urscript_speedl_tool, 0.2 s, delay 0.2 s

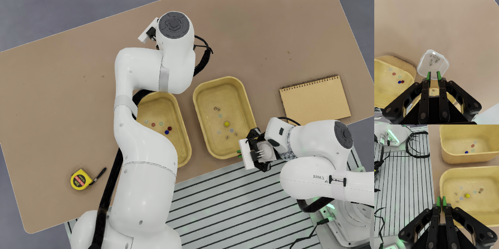R 163 1186 70, -58 81 -8, -28 -11 95, 5. L -32 1159 327, 0 100 0, 66 0 75, 16. Camera 1251, 0 99 13, 100 0 0

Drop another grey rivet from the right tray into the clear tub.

speedl(in_tool([0.000, 0.000, 0.000, 0.00, 0.00, 0.00]), a=5) # right
rq_move(255) # right
speedl(in_tool([-0.246, 0.030, -0.007, 0.01, 0.00, 0.95]), a=5) # left
rq_move(203) # left
